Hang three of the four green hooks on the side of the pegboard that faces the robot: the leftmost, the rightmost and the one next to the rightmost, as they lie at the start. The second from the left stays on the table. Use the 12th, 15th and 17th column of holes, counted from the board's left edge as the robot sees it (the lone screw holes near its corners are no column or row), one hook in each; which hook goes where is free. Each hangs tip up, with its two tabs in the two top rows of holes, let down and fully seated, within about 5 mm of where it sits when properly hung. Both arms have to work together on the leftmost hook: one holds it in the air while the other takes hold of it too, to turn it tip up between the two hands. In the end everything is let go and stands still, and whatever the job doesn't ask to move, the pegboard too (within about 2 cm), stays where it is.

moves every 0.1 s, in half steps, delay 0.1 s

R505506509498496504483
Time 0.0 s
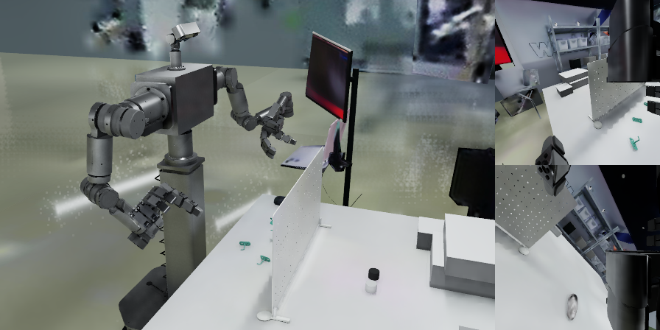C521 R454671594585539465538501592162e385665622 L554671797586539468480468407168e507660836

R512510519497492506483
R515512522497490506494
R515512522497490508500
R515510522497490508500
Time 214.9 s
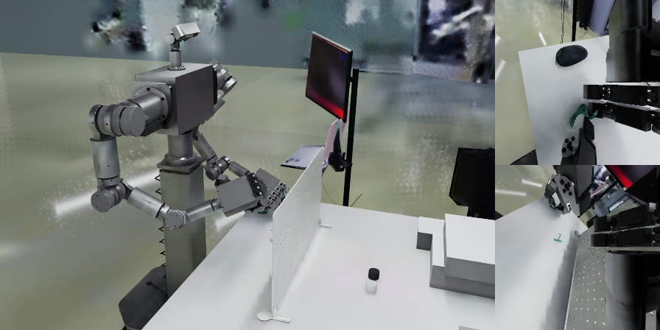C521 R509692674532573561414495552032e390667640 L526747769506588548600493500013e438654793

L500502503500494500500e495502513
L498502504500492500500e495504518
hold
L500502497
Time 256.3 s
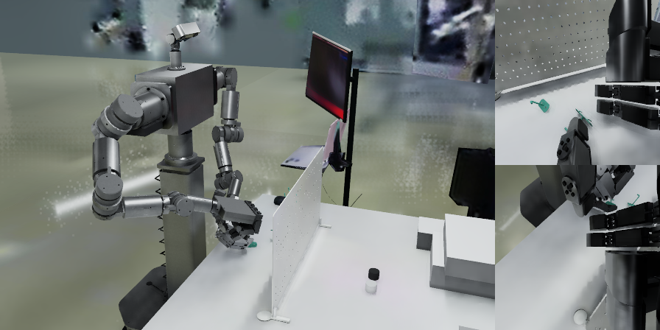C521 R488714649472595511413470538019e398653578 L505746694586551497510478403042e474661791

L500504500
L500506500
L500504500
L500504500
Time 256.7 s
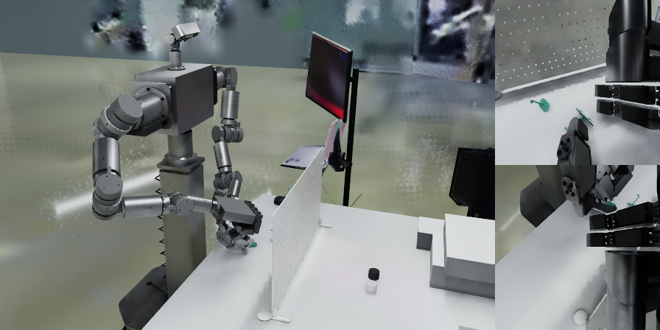C521 R488714649472595511413470538019e398653578 L505747694586551498510478403042e474661790

L500504500
L501504499
L501504499
L500504500
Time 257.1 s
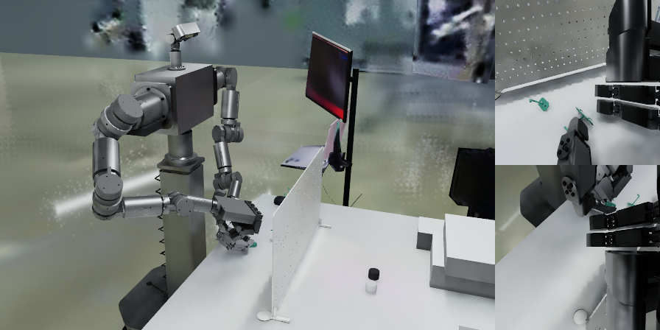C521 R488714649472595511413470538019e398653578 L505748694586551498510478403042e475660788

L500504500
hold
hold
hold
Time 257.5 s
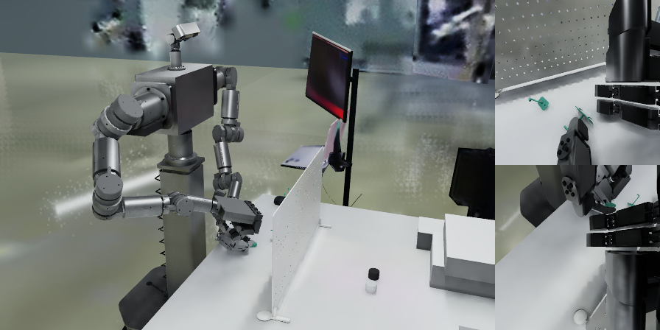C521 R488714649472595511413470538019e398653578 L505748694586551498510478403042e476660787

hold
L503504500500500500490
L503506500500500500490
L503506500500500500495
L503504500
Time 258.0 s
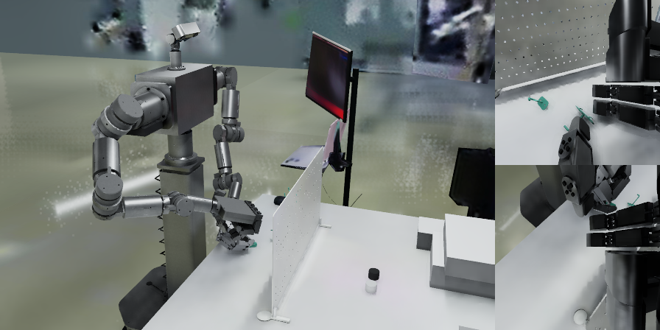C521 R488714649472595511413470538019e398653578 L505749694586551497510478403033e477659786

L503504500
L501504499
L500504500500500500490
L500504500500500500490
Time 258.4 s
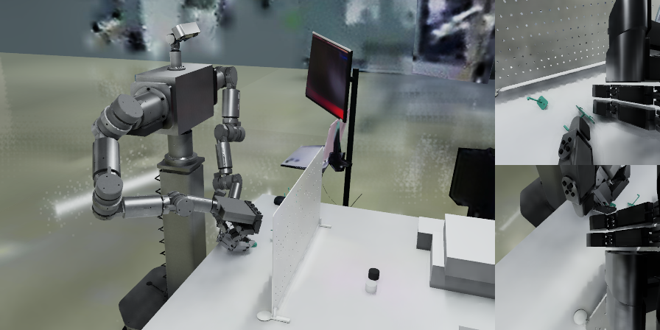C521 R488714649472595511413470538019e398653578 L506750694586551497510478403026e478658783

L500504500
L500504500
L500504500500500503489
L500506500500500503489
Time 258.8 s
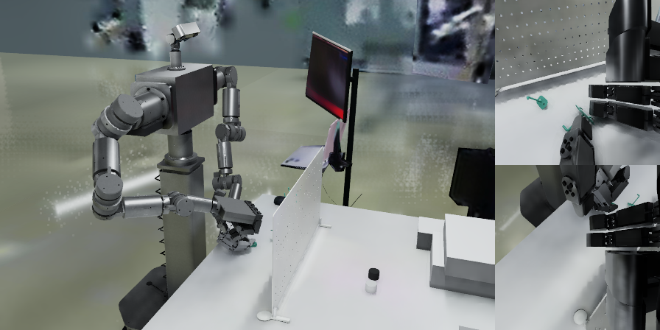C521 R488714649472595511413470538019e398653578 L506751695586551498510478403015e480656781

L503506500
L500504500e503498494
hold
hold
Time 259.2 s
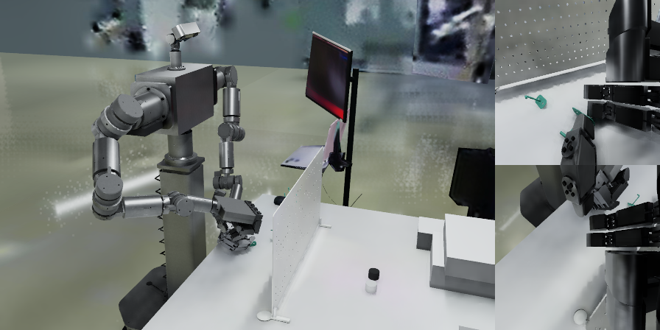C521 R488714649472595511413470538019e398653578 L506751694586551497510477403012e482655780

hold
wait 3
L499494501
L500488503
L496480501
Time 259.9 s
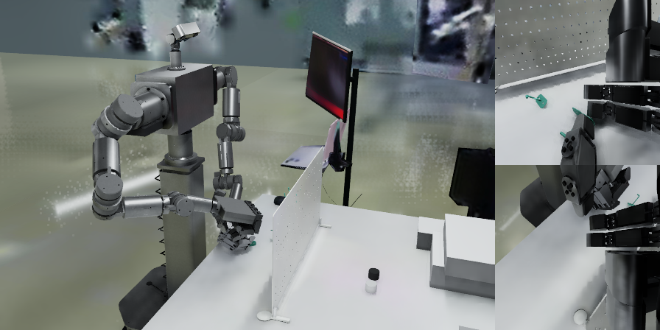C521 R488714649472595511413470538019e398653578 L506750694585552498512478403012e479657783

L494478505
L496486504
L499496501
hold
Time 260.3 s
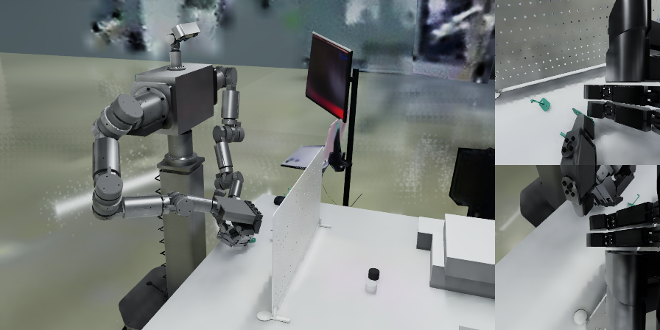C521 R488714649472595511413470538019e398653578 L506747695585552497511477403012e475661791

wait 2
L498492513497490511500
L495486524492480524500
L496490528489482524500
L498494530491484522500
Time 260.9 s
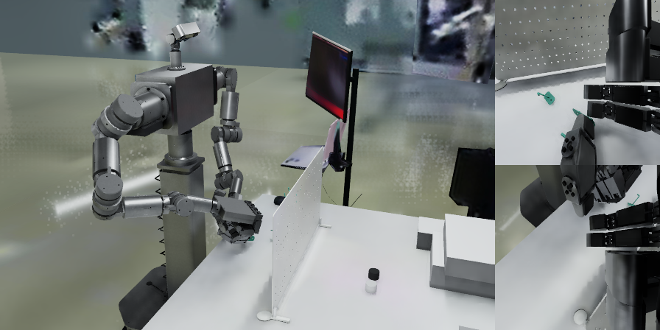C521 R488714649472595511413470538019e398653578 L505745698579561502522476405012e473663795

L499498525495488518500
L501498524495488515500
L503498527494486517500
L502498528492486518500
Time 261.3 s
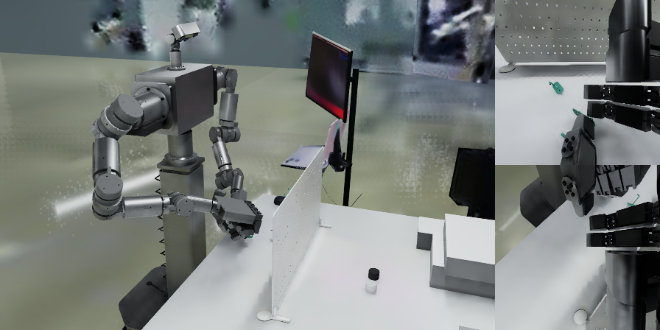C521 R488714649472595511413470538019e398653578 L505744704568573507536475410012e470665802

L503498530494486517500
L503498530494488517500
L505500528494488517500
L505500520497492511500
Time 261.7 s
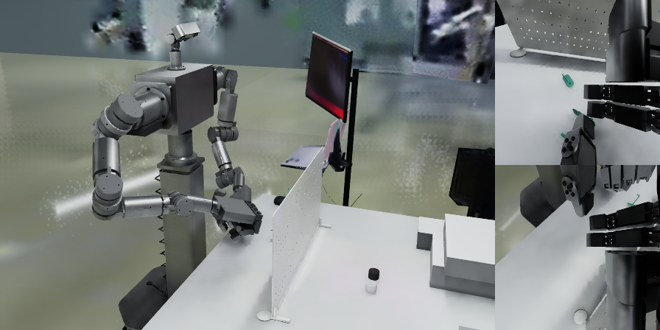C521 R488714649472595511413470538019e398653578 L506744709558581509547476415012e468666806

L502500520497492511500
L505498526495488515500
L508500529494488517500
L505500523495490513500
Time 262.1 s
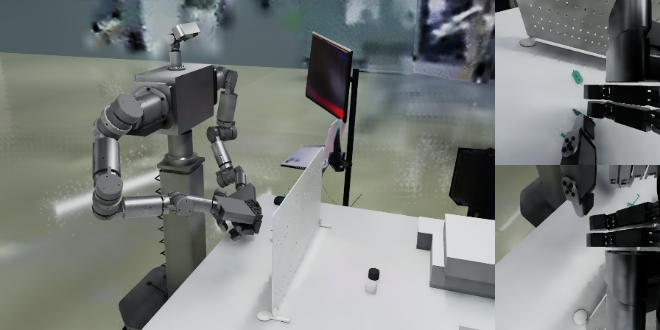C521 R488714649472595511413470538019e398653578 L507744715547588510556479420012e467667811

L506500524497490511500
L508498526494490514500
L508498529495490515500
L506500524495490513500
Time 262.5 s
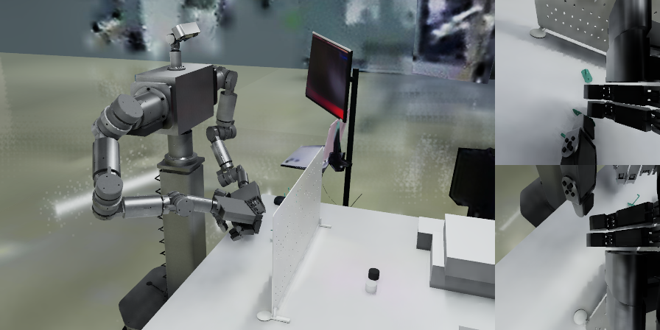C521 R488714649472595511413470538019e398653578 L508743719538592510563482425012e466667814

L506500524495490513500
L508500529495488515500
L510500529495488513500
L508500526495490513500
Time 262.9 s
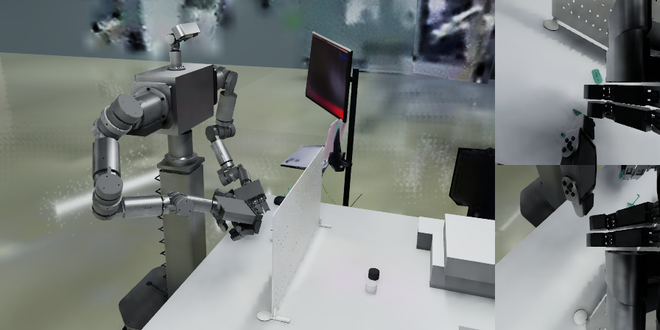C521 R488714649472595511413470538019e398653578 L510743726526596509572487432012e465668817

L506500524497490514500
L509500527495490515500
L509500527494490514500
L510500526495490513500
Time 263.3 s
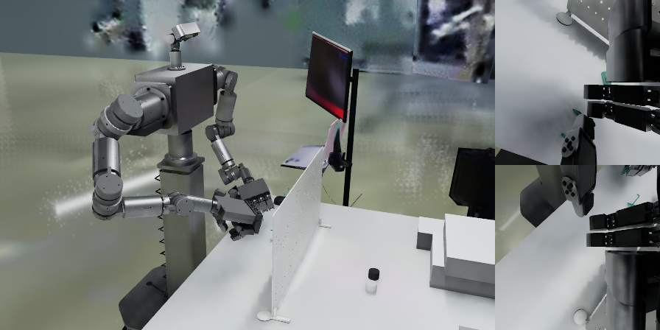C521 R488714649472595511413470538019e398653578 L511743731515599507578492438012e465668820

L510502526495490513500
L510502526494488514500
L510502526495488515500
L509502524497490514500
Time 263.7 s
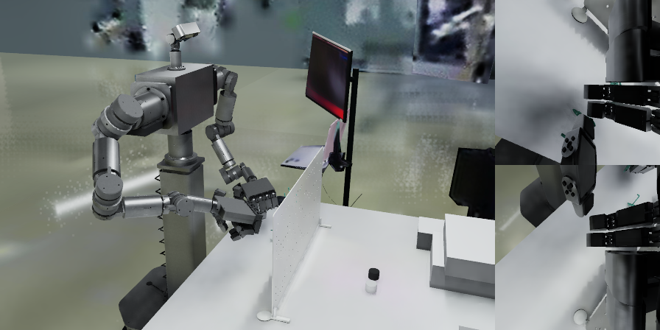C521 R488714649472595511413470538019e398653578 L513743736503600504583499445012e465668823

L511502523495490513500
L512502524494488514500
L510504526494488517500
L509502522495492513500
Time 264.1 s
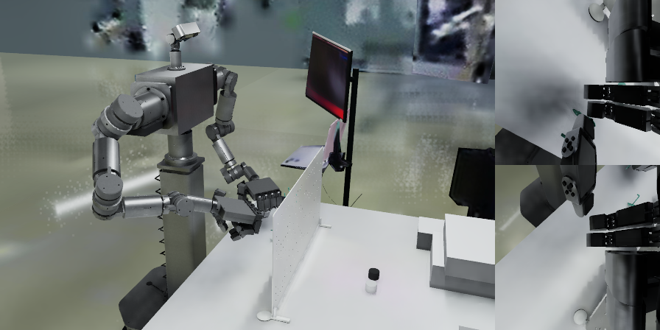C521 R488714649472595511413470538019e398653578 L515744741492600499587507451012e465668824

L511502520497490511500
L511504520497488514500e496502496
L509504522495490515500
L509504519495490513500
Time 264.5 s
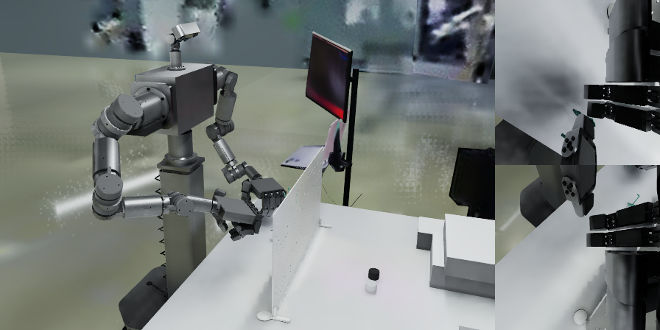C521 R488714649472595511413470538019e398653578 L518744746482598495590514458012e466668825

L507502510498494507500
L505502509498496507500
L507504513495494510500
L509504513495492510500
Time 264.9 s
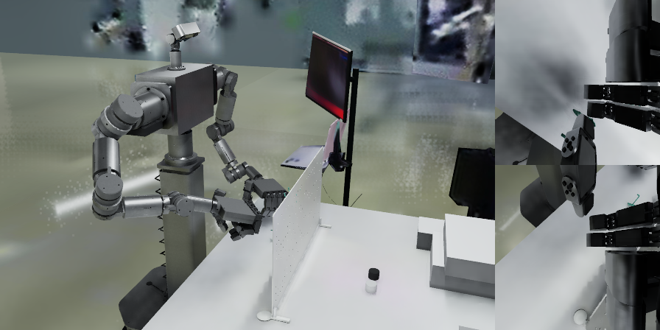C521 R488714649472595511413470538019e398653578 L518745748475597492590520461012e466668825

L508502512497492508500e498502489
L507502510497494508500e496502487
L505502509497494508500
L503502506
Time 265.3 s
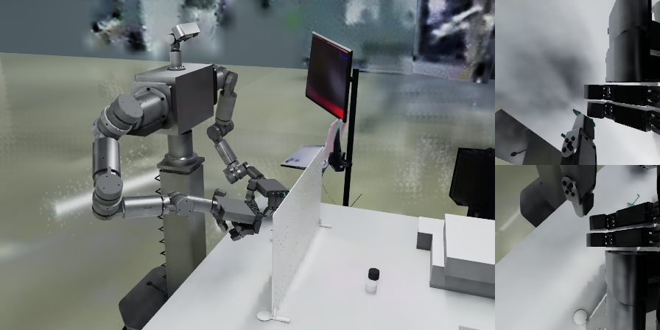C521 R488714649472595511413470538019e398653578 L520746751470595488591525466012e467668824

L504502504500498503500
L504502504498496504500
L505504506498496504500
L504504504498496504500
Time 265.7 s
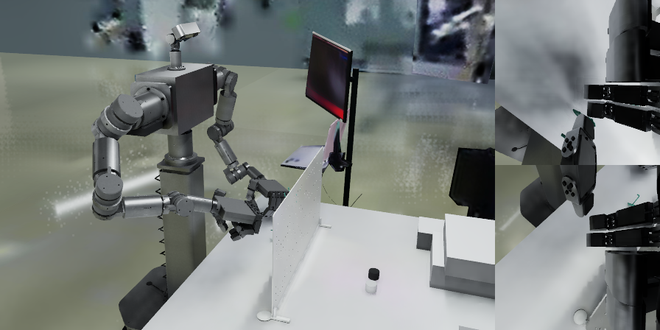C521 R488714649472595511413470538019e398653578 L521746752468594487591527467012e467668823

L504502504
L504502504500498503500
L504500504
L503500503498498504500
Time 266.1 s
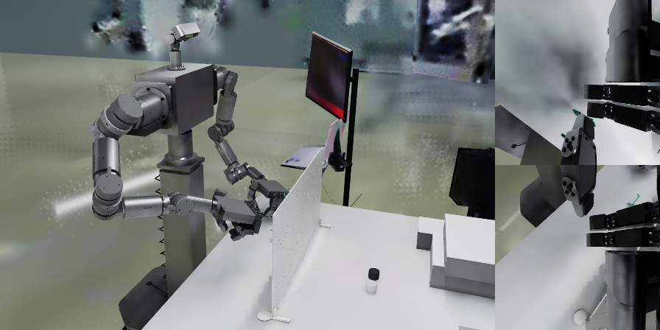C521 R488714649472595511413470538019e398653578 L521747752466593486590529468012e468668823

L503502503
L504502504499498501500
L504502504e500502489
L503502503500498503500e500502489
